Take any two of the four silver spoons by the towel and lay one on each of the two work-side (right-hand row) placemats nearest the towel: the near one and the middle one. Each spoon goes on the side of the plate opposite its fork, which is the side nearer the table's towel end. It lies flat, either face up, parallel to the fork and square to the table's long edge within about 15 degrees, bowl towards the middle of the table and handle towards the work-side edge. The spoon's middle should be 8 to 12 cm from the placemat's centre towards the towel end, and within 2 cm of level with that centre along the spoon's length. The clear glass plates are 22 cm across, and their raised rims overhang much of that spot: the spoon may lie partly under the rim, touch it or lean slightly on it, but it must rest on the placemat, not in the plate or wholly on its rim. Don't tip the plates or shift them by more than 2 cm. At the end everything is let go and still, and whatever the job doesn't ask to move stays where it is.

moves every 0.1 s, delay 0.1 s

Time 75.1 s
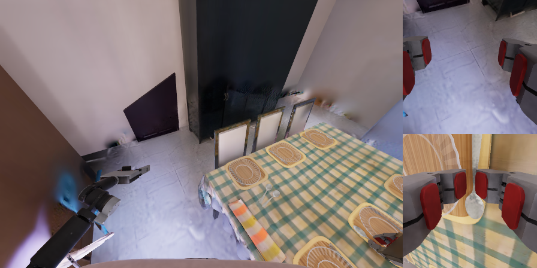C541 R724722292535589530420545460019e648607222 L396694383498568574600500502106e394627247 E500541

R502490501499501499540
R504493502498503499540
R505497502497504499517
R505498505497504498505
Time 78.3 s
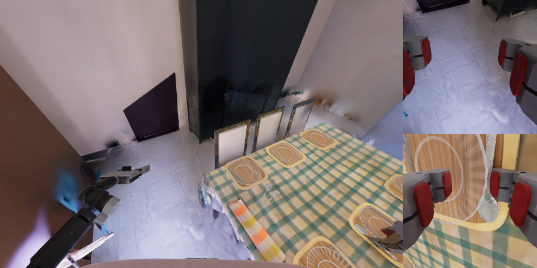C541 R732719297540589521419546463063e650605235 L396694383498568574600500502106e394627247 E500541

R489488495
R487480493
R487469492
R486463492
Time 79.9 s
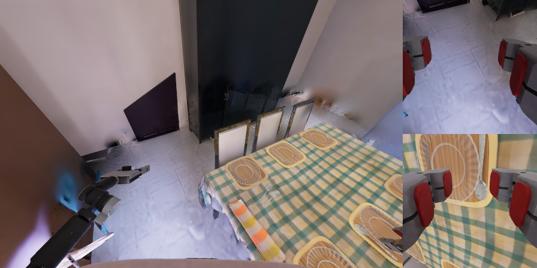C541 R722697291540589521419546463064e649604217 L396694383498568574600500502106e394627247 E500541

hold
hold
hold
hold
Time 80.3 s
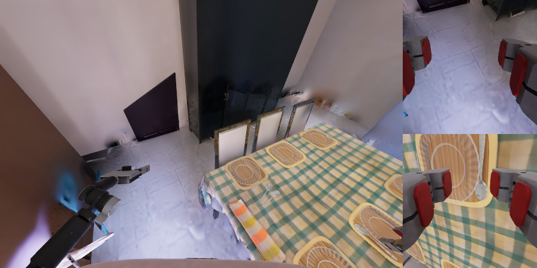C541 R722697291540589521419546463064e649604217 L396694383498568574600500502106e394627247 E500541

hold
hold
hold
hold
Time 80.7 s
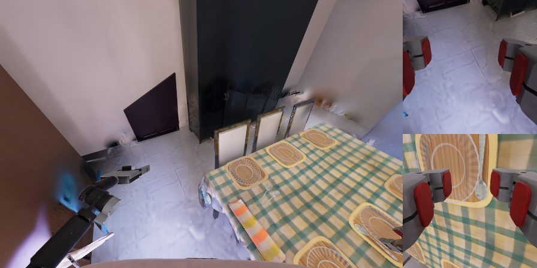C541 R722697291540589521419546463065e649604217 L396694383498568574600500502106e394627247 E500541

hold
hold
hold
hold
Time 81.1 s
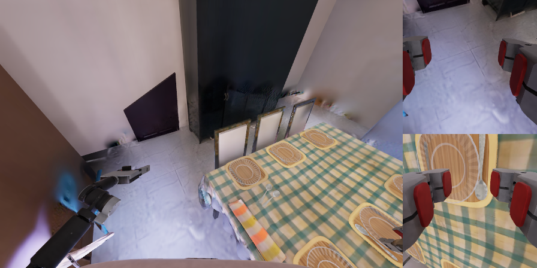C541 R722697291540589521419546463064e649604217 L396694383498568574600500502106e394627247 E500541

hold
hold
hold
hold
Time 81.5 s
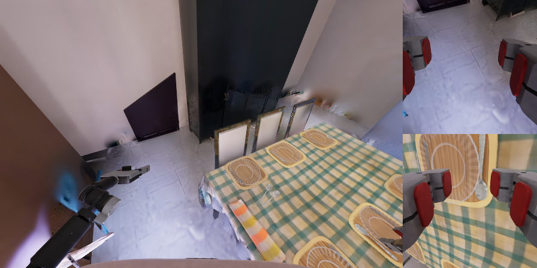C541 R722697291540589521419546463064e649604217 L396694383498568574600500502106e394627247 E500541

hold
hold
hold
hold
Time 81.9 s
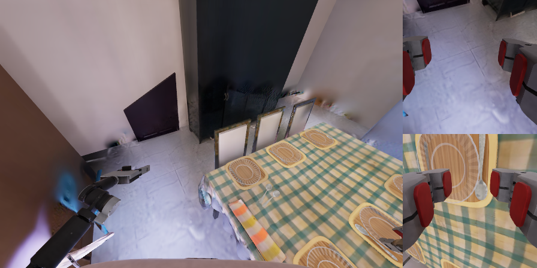C541 R722697291540589521419546463064e649604217 L396694383498568574600500502106e394627247 E500541

hold
hold
hold
hold
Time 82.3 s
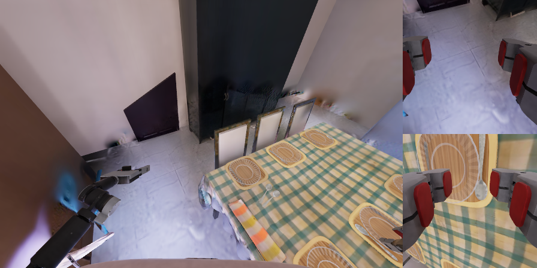C541 R722697291540589521419546463063e649604217 L396694383498568574600500502106e394627247 E500541

hold
hold
hold
hold
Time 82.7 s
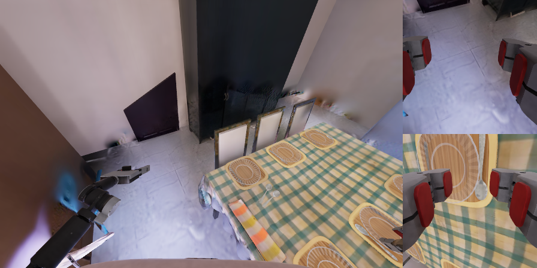C541 R722697291540589521419546463063e649604217 L396694383498568574600500502106e394627247 E500541

hold
hold
hold
hold
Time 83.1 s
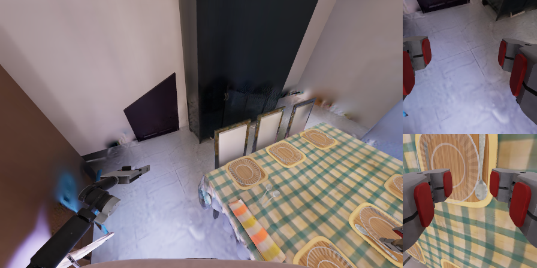C541 R722697291540589521419546463064e649604217 L396694383498568574600500502106e394627247 E500541

hold
hold
hold
hold
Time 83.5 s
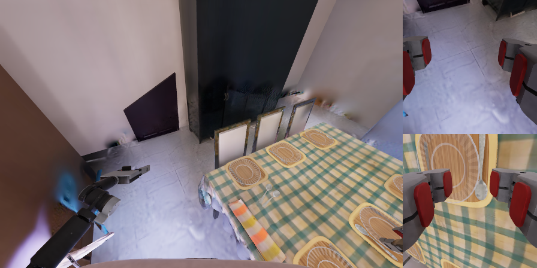C541 R722697291540589521419546463064e649604217 L396694383498568574600500502106e394627247 E500541

hold
hold
hold
hold
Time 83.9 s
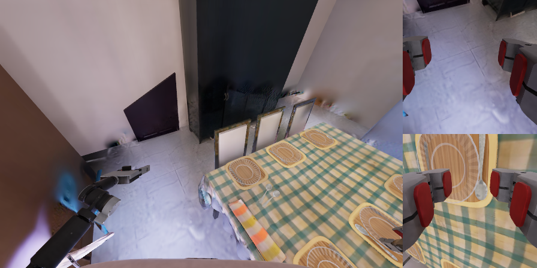C541 R722697291540589521419546463064e649604217 L396694383498568574600500502106e394627247 E500541

hold
hold
hold
hold
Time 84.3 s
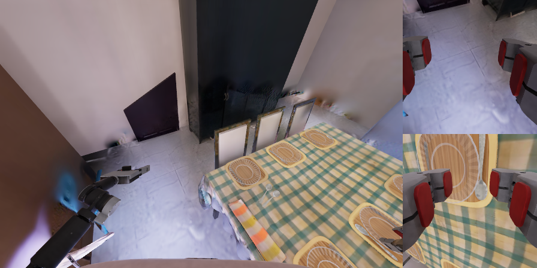C541 R722697291540589521419546463063e649604217 L396694383498568574600500502106e394627247 E500541

done
